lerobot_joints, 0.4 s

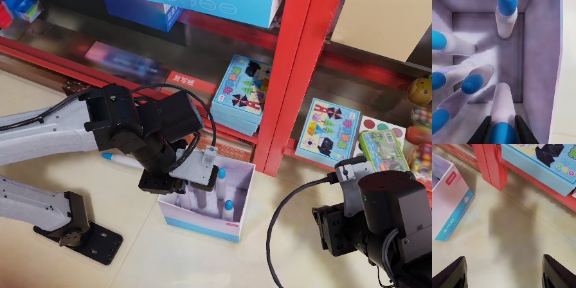R joints 45 53 61 -60 5 5, 182 -154 232, 50 39 -77, 62 -78 0, 57. L joints -47 71 63 -67 11 32, 145 116 161, 4 -32 -95, -99 -17 1, 17. Camera -78 -51 811, 45 19 -87, 39 -92 0
{"right_j1.pos": 45.4, "right_j2.pos": 52.7, "right_j3.pos": 61.4, "right_j4.pos": -59.5, "right_j5.pos": 4.6, "right_j6.pos": 5.2, "right_grip.pos": 58, "left_j1.pos": -47.0, "left_j2.pos": 70.8, "left_j3.pos": 63.4, "left_j4.pos": -67.2, "left_j5.pos": 10.9, "left_j6.pos": 31.5, "left_grip.pos": 18}

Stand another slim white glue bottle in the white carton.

{"right_j1.pos": 45.4, "right_j2.pos": 52.7, "right_j3.pos": 61.4, "right_j4.pos": -59.5, "right_j5.pos": 4.6, "right_j6.pos": 5.2, "right_grip.pos": 59, "left_j1.pos": -47.1, "left_j2.pos": 70.0, "left_j3.pos": 55.0, "left_j4.pos": -59.8, "left_j5.pos": 11.1, "left_j6.pos": 32.6, "left_grip.pos": 0}
